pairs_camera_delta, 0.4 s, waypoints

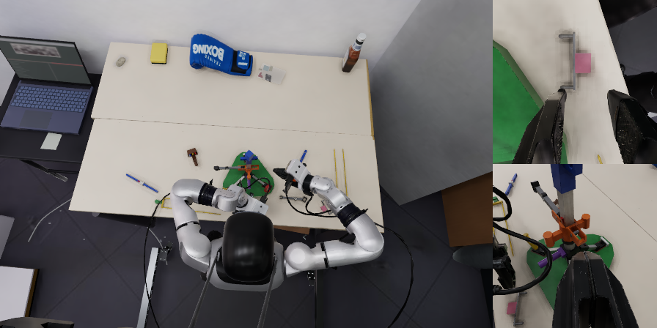R 99 23 931, -79 -29 54, 50 -81 30, 0. L 5 165 1024, 23 41 88, -43 86 -28, 32. Camera 1079, 1 -33 -94

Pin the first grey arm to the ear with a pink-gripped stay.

R: position x=+0 y=+0 z=+0 rotation rx=+0.0 ry=+0.0 rz=+0.0 | L: position x=+16 y=+17 z=+35 rotation rx=-1.4 ry=-1.0 rz=+0.4 grip=+1
